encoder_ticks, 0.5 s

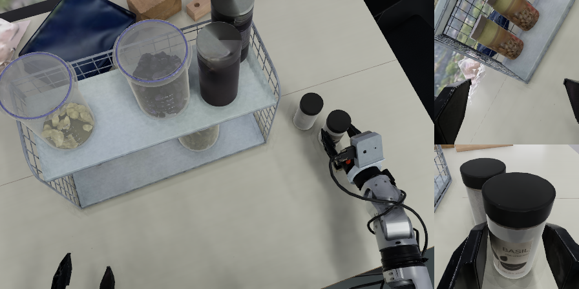R joints -7 -42 -11 13 38 10 16, 352 -315 62, 96 3 -26, 3 -100 -1, 43. L joints 14 100 -34 -35 -14 -9 44, 245 189 116, 92 -31 -23, -36 -48 -80, 79. Camera 128 7 846, 32 -11 -94, -32 -95 0
1969,1568,1926,2195,2480,2164,2231,43,2213,3190,1660,1655,1888,1946,2545,79

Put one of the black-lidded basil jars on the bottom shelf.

2009,1752,2107,1758,2414,2363,1781,31,2213,3190,1660,1655,1888,1946,2545,80
